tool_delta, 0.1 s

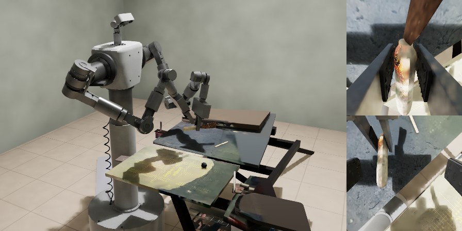R 94 685 1824, 48 87 15, 30 0 -95, 94. L 145 772 1887, -16 98 -7, 32 -1 -95, 20. Camera 876, 0 34 94, 100 0 0

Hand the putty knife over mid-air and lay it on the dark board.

R500500500500500500499 L500424542501500500480
